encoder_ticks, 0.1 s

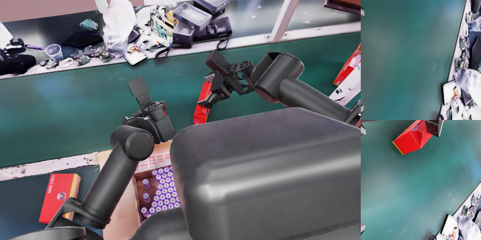R joints -39 -36 49 -89 -25 39 35, 526 -86 110, 31 64 -70, 90 -44 -1, 106. L joints -16 18 -35 -104 66 31 77, 486 129 106, 66 26 -71, 37 -93 0, 106. Camera 16 78 852, 48 -9 -87, -18 -98 0
1600,1638,2603,1036,1760,2489,2448,106,1868,2257,1651,860,2797,2397,2924,106

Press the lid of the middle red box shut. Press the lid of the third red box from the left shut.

1611,1635,2608,1049,1766,2467,2448,107,1880,2254,1640,870,2781,2380,2912,106
